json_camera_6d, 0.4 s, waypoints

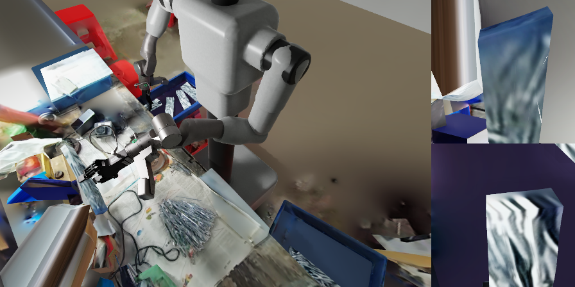R -398 -205 1380, -16 70 70, 68 59 -44, 38. L -355 102 667, -85 52 -2, -23 -41 -88, 32. Camera 892, 0 -60 -80
{"right": {"position": [-0.398, -0.205, 1.380], "rotation": [0.720, -0.400, 0.567, 0.675, 0.592, -0.440], "gripper": 0.038}, "left": {"position": [-0.355, 0.102, 0.667], "rotation": [0.465, 0.749, -0.471, -0.232, -0.411, -0.882], "gripper": 0.032}}

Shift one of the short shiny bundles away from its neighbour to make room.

{"right": {"position": [-0.398, -0.183, 1.401], "rotation": [0.723, -0.396, 0.566, 0.672, 0.592, -0.444], "gripper": 0.000}, "left": {"position": [-0.355, 0.102, 0.667], "rotation": [0.466, 0.750, -0.469, -0.230, -0.409, -0.883], "gripper": 0.000}}
